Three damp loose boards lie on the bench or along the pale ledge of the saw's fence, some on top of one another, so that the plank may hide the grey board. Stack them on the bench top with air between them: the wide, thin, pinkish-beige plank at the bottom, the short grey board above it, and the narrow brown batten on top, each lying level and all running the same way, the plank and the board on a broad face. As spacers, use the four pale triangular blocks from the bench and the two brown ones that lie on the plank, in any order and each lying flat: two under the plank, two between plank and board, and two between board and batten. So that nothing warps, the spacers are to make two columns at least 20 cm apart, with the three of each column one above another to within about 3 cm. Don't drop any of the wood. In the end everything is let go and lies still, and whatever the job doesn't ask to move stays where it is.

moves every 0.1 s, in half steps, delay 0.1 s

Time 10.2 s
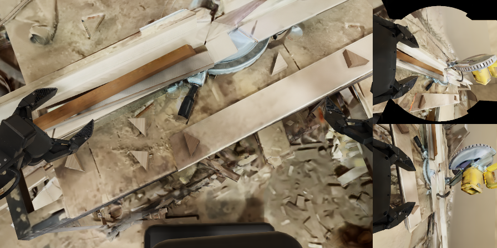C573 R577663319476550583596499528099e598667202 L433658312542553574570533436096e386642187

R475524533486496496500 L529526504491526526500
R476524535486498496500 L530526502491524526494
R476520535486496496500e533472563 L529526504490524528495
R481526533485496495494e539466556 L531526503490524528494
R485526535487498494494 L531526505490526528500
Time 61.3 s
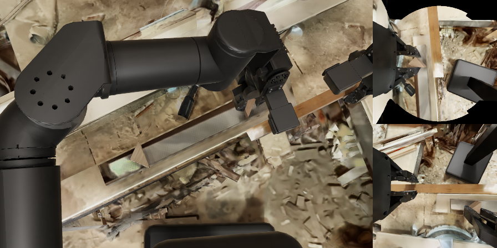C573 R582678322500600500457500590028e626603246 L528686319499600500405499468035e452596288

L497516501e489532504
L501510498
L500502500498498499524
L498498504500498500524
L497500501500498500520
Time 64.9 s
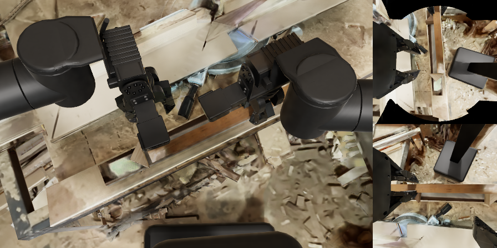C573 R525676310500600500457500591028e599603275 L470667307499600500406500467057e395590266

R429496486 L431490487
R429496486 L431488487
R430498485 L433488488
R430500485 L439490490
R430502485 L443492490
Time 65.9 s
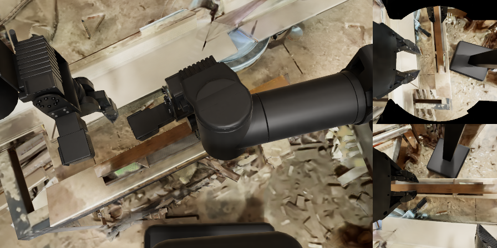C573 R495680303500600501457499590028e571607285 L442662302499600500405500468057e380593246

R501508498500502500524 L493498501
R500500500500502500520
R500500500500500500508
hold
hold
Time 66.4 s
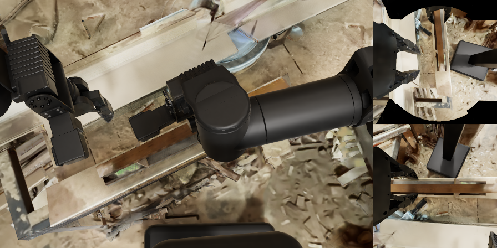C573 R495682303500600501458499591050e571609285 L441662302499600500406500467057e379594245

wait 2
R503478499
R503454499
R518438508
R532442512
R532454512
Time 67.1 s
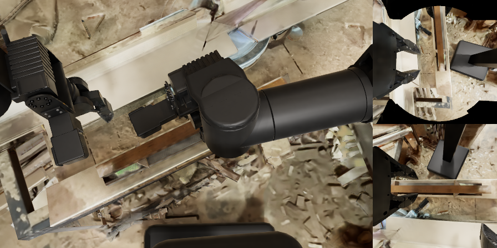C573 R498674303500600500458500591050e573604285 L441662302499600500406499467057e379594244

R525462509
R521468507
R519474506
R515480505e514470493
R512482503e511472494
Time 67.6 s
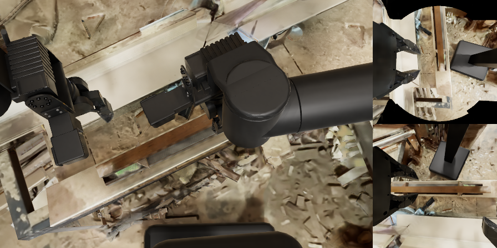C573 R503666305500600500458500591050e579599283 L440662302499600500406499467057e379594244

R511482505
R511490500 Le503488499
R510490502 Le503488499
R510488502
R508490501
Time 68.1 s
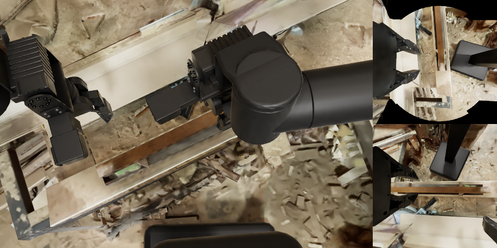C573 R506663306500600501458499591050e582595282 L440662302499600500406499467057e379593244

R504494500
R501496498e501486498
Re498488499
R501496503
hold
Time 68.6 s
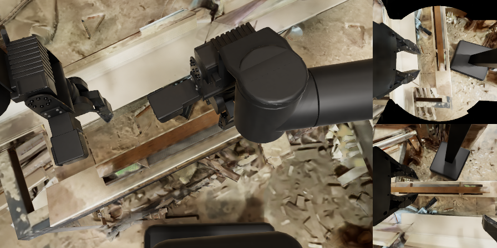C573 R507662306500600501458499591050e583593282 L440662302499600500406499467057e379592244

hold
hold
hold
hold
hold
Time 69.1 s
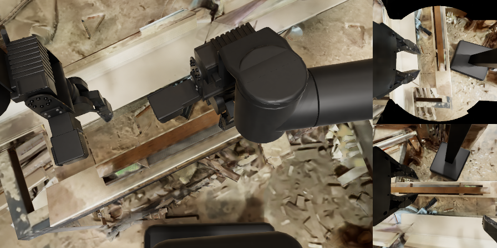C573 R507662306500600501458499591050e583593282 L440662302499600500406499467057e379592244

hold
hold
hold
hold
hold
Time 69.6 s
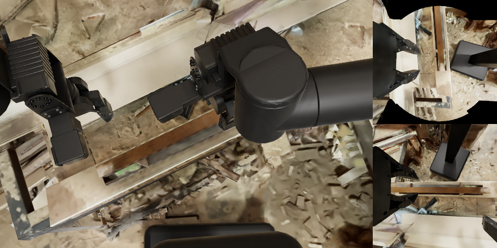C573 R507662306500600501458499591050e583593281 L440662302499600500406499467057e379592244

hold
hold
hold
hold
hold
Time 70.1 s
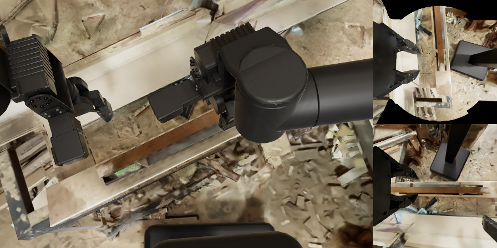C573 R507662306500600501458499591050e583593281 L440662302499600500406499467057e379592244

hold
hold
hold
hold
hold
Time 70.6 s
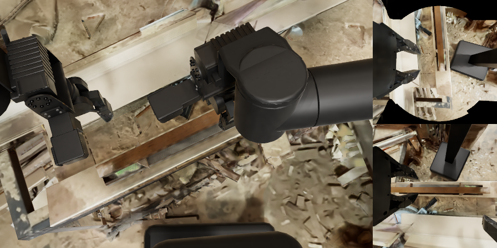C573 R507662306500600501458499591050e583593281 L440662302499600500406499467057e379592244

done
